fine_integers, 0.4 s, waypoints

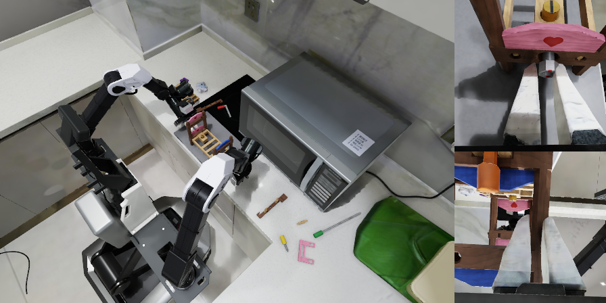R 352 -99 108, 1 78 -62, -100 1 -1, 14. L 394 96 47, -1 -87 -50, -100 0 1, 15. Camera 37 -514 989, 35 39 -85, 74 -67 0
35167,-9901,10756,-16792,16820,8051,1390,39359,9631,4704,15776,-15770,9090,1502

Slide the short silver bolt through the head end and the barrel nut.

35111,-9986,10743,-16773,16858,8097,0,39325,8811,4648,15863,-15802,9044,0
